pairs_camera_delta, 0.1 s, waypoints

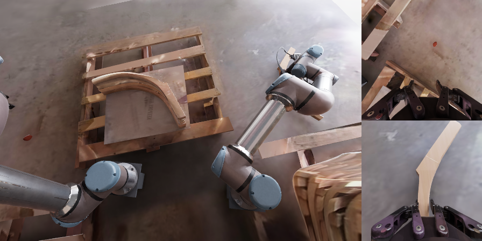R 788 -330 1224, 4 23 97, 100 4 -5, 36. L -849 -91 797, 3 34 94, -68 -68 27, 67. Camera 1079, -5 -39 -92

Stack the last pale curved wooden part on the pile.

R: position x=-23 y=-29 z=-90 rotation rx=+0.1 ry=+0.6 rz=+0.1 grip=-36 | L: position x=+0 y=+0 z=+0 grip=-1
